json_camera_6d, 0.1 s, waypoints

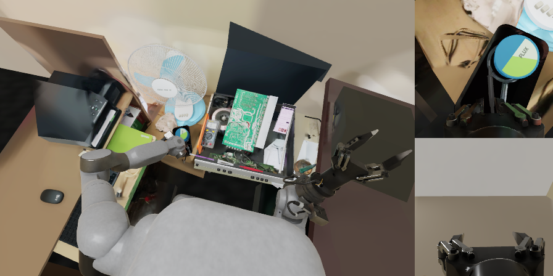R 382 9 435, 42 -63 -65, 88 46 12, 88. L -155 67 1291, 0 9 100, 79 -61 6, 19. Camera 1028, 0 -37 -93
{"right": {"position": [0.382, 0.009, 0.435], "rotation": [-0.224, 0.624, -0.749, 0.879, 0.462, 0.122], "gripper": 0.088}, "left": {"position": [-0.155, 0.067, 1.291], "rotation": [-0.609, -0.790, 0.071, 0.793, -0.606, 0.060], "gripper": 0.019}}

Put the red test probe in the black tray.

{"right": {"position": [0.382, 0.009, 0.435], "rotation": [-0.224, 0.625, -0.748, 0.879, 0.461, 0.122], "gripper": 0.088}, "left": {"position": [-0.154, 0.036, 1.220], "rotation": [-0.605, -0.794, 0.060, 0.796, -0.603, 0.055], "gripper": 0.019}}
